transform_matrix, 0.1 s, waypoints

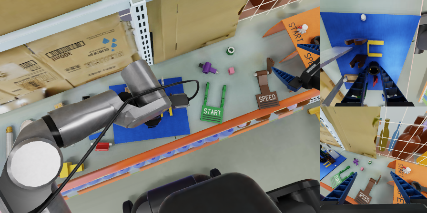R 338 -418 167, 75 30 -59, 37 -93 0, 101. L 347 0 25, 1 -1 -100, -99 14 -1, 33. Camera 205 11 846, 18 -6 -98, -33 -94 0
right matrix: 0.545 0.373 0.751 0.338 0.221 -0.928 0.300 -0.418 0.808 0.003 -0.589 0.167; gripper: 0.101
left matrix: -0.145 -0.989 0.013 0.347 -0.989 0.145 -0.007 0.000 0.005 -0.014 -1.000 0.025; gripper: 0.033

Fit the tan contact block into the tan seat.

left matrix: -0.093 -0.996 0.004 0.339 -0.996 0.093 -0.004 0.006 0.004 -0.005 -1.000 0.026; gripper: 0.000
